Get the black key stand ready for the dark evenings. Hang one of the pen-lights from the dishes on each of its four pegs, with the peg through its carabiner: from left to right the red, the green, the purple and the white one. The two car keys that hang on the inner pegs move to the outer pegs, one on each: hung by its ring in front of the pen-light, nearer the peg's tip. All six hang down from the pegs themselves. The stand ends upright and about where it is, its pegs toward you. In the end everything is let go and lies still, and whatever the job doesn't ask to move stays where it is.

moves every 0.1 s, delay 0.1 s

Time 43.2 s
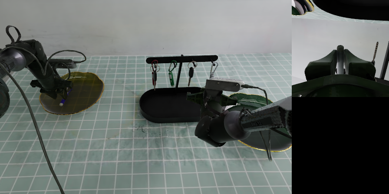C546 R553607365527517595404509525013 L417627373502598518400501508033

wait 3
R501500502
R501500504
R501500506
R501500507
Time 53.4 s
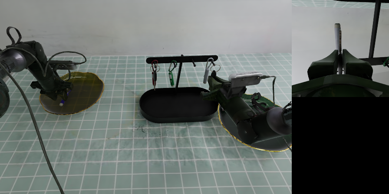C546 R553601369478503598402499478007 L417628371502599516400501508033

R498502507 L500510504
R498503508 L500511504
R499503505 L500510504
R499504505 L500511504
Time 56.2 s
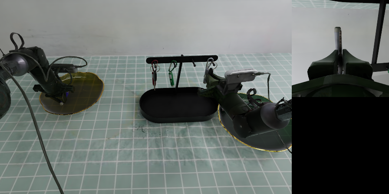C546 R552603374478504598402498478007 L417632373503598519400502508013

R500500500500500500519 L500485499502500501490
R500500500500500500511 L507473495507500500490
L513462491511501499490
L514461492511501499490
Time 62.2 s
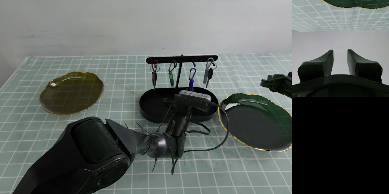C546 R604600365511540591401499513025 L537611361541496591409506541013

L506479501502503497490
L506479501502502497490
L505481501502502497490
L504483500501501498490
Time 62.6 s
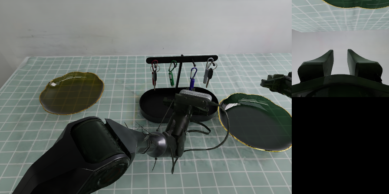C546 R604600365511540591401499513025 L538609361542495590410506543013

L502488500
L501495500
hold
hold
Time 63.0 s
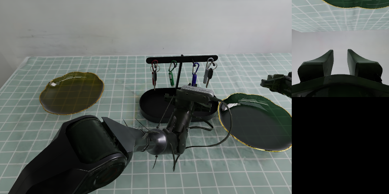C546 R604600365511540591401499513025 L539605362543493590410508544013

hold
L500503501
L500506502
L500506504
L500507506
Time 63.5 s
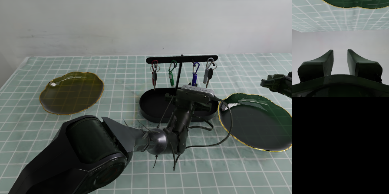C546 R604600365511540591401499513025 L539605362543493590410508544013

L500508505
L500509503
L500509501
L500508500
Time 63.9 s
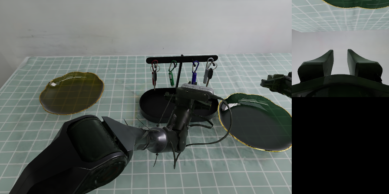C546 R604600365511540591401499513025 L539605363543493590410508543013

L500508500
L500506500
L500504500
L500502500
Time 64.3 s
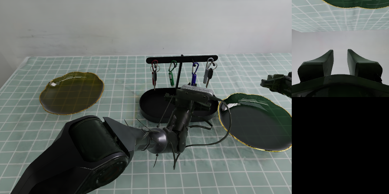C546 R604600365511540591401499513025 L539607363543494590410507543013

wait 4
L499500502
L499500505
L499501506
L499501506
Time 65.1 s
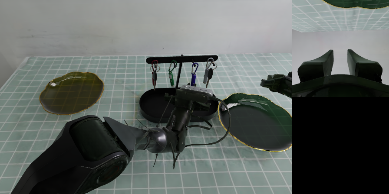C546 R604600365511540591401499513025 L539607364543494590410507543013

L500500506
L501500507
L501500508
L500500508
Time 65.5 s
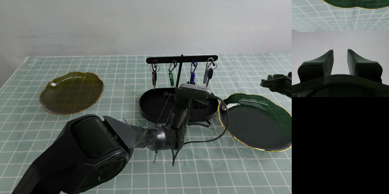C546 R604600365511540591401499513025 L539607366543494590410507543013

L500501508
L500503507
L501504507
L501503504
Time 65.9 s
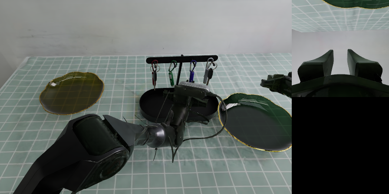C546 R604600365511540591401499513025 L539608369543494590410507543013

L501501502
hold
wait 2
L500500500500500499514
L500500500500500500514
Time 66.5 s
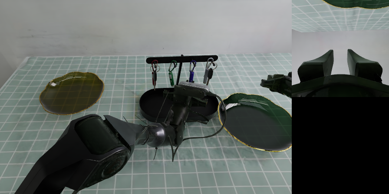C546 R604600365511540591401499513025 L539609369543494590410507543015

L500500500500500500511
hold
hold
hold
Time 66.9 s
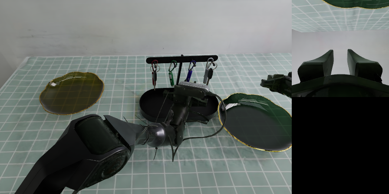C546 R604600365511540591401499513025 L539609369543494590410508543026

hold
L497500493499501502500
L494500486498501503500
L490501476496502505500
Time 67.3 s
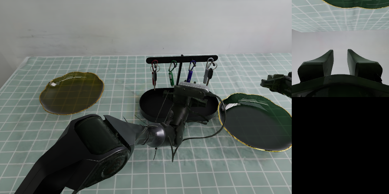C546 R604600365511540591401499513025 L538610369543495590410507543026

L488496472496502505500
L491494474497502504500
L494493477498502503500
L494494480498502502500
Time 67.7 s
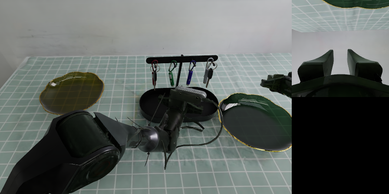C546 R604600365511540591401499513025 L534610361545503589411503545026

L494495482498502502500
L495495485
L497496487499501501500
L497496487
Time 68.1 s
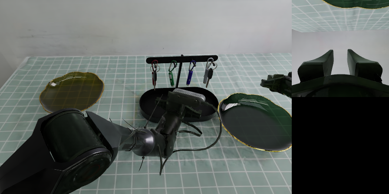C546 R604600365511540591401499513025 L532610357546506589411502546026

L497496487499501501500
L497496488
L497495490500501501500
L498495493
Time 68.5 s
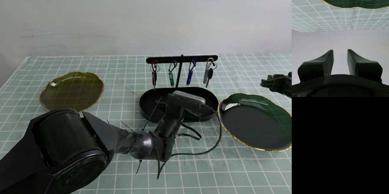C546 R604600365511540591401499513025 L531610354547508588412501547026

L498495495
L499496496
L500496496
L500496496
L500496496
L500497497
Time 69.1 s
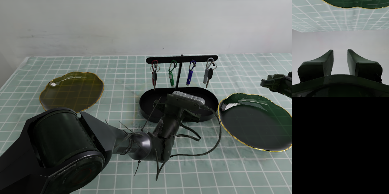C546 R604600365511540591401499513025 L531609353547508588412501547026

L500497498
L499498499
hold
hold
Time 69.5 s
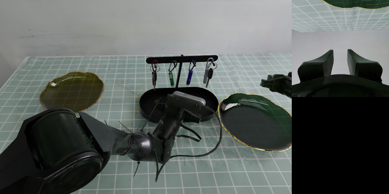C546 R604600365511540591401499513025 L531609353548508588412501548026

hold
hold
hold
hold
hold
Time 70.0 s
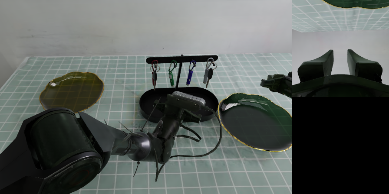C546 R604600365511540591401499513025 L531608353548507588412501548026

hold
hold
hold
hold
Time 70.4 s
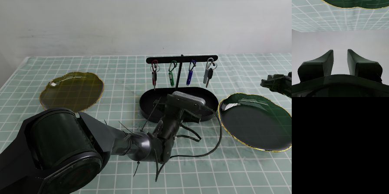C546 R604600365511540591401499513025 L531608353548507588412501548026

hold
hold
hold
hold
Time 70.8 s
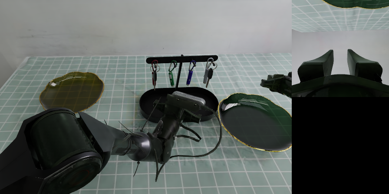C546 R604600365511540591401499513025 L531608353548507588412501548026

hold
hold
hold
hold
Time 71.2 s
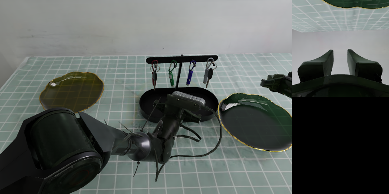C546 R604600365511540591401499513025 L531608353548507588412501548026

done
